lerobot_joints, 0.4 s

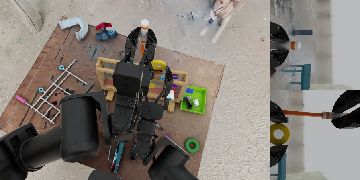R joints -28 -14 76 -79 -10 -26 -63, 486 66 238, 94 17 30, 18 -98 1, 49. L joints -12 24 -38 -142 32 41 70, 485 116 380, 98 18 -3, 18 -98 -1, 18. Camera 151 5 845, 37 15 -92, 37 -93 0
{"right_j1.pos": -27.7, "right_j2.pos": -14.4, "right_j3.pos": 76.0, "right_j4.pos": -79.4, "right_j5.pos": -10.1, "right_j6.pos": -26.3, "right_j7.pos": -62.8, "right_grip.pos": 47, "left_j1.pos": -12.5, "left_j2.pos": 23.7, "left_j3.pos": -37.8, "left_j4.pos": -142.3, "left_j5.pos": 31.9, "left_j6.pos": 40.7, "left_j7.pos": 69.5, "left_grip.pos": 17}

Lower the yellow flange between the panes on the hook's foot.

{"right_j1.pos": -28.5, "right_j2.pos": -13.6, "right_j3.pos": 76.1, "right_j4.pos": -78.3, "right_j5.pos": -10.5, "right_j6.pos": -26.8, "right_j7.pos": -62.4, "right_grip.pos": 8, "left_j1.pos": -12.5, "left_j2.pos": 23.7, "left_j3.pos": -37.8, "left_j4.pos": -142.3, "left_j5.pos": 31.9, "left_j6.pos": 40.7, "left_j7.pos": 69.5, "left_grip.pos": 0}
